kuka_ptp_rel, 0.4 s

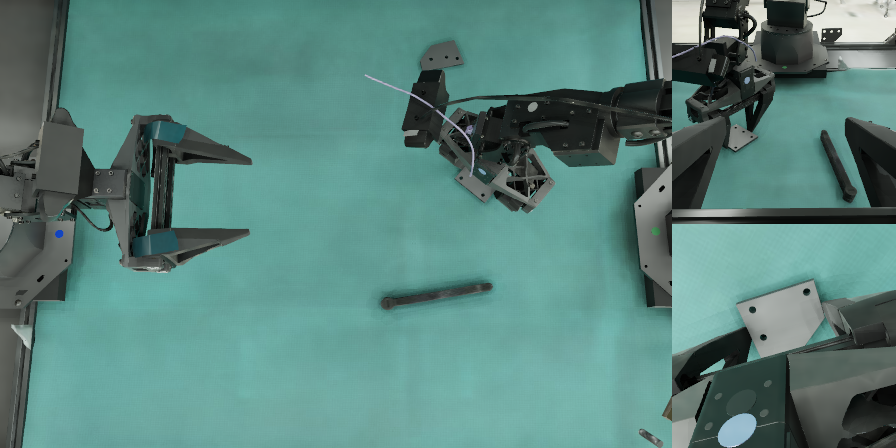R joints -15 9 39 0 43 -64, 83 -175 13, 0 0 -100, 65 76 0, 53. L joints 0 -26 68 0 -40 -1, 0 117 239, -1 -100 -4, -100 1 1, 65. Camera -142 7 805, 20 2 -98, 1 -100 -2

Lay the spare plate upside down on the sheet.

R: PTP_REL {A1 1.20, A2 -11.79, A3 5.77, A4 -0.08, A5 -6.34, A6 8.84}
R: GRIP(12.7)
L: PTP_REL {A1 0.15, A2 5.26, A3 -1.64, A4 0.24, A5 -3.54, A6 -0.12}
